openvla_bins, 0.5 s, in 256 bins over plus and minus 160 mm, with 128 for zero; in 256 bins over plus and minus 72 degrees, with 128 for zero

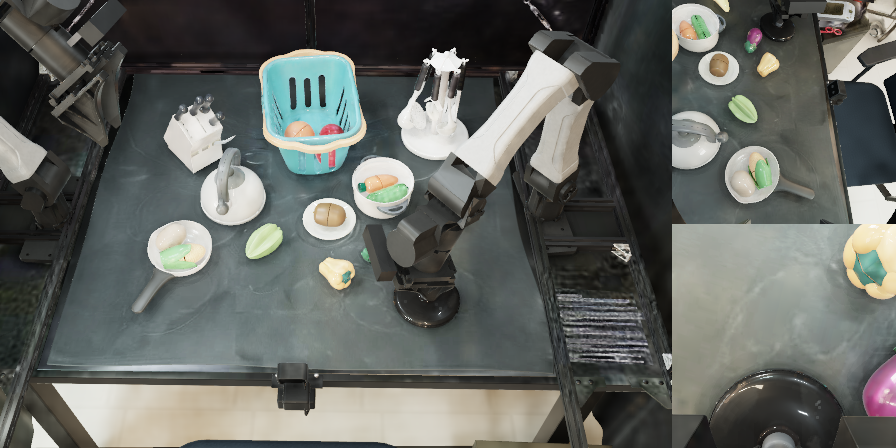R 161 112 1186, -25 64 73, -22 -77 60, 23. L -338 -139 1030, 64 64 42, -9 60 -79, 52. Camera 1036, 0 -62 -79

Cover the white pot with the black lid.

128 98 94 128 128 128 46 128 128 128 128 128 128 180
